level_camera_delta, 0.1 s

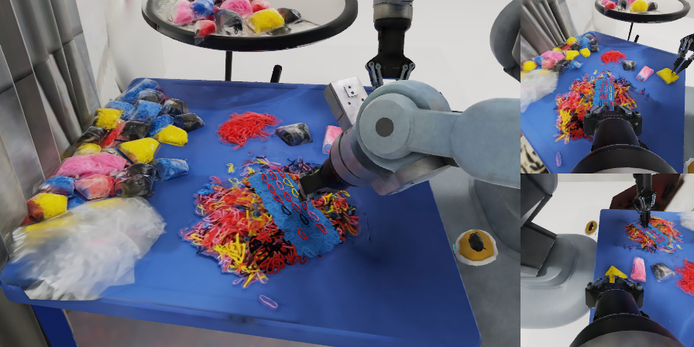R 254 529 804, -4 82 -57, -100 0 6, 13. L 77 524 569, -25 82 51, 90 0 44, 14. Camera 558, 1 64 77, 100 -1 0

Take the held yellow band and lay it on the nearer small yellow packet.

R499501500500500500508 L501500502500500500501
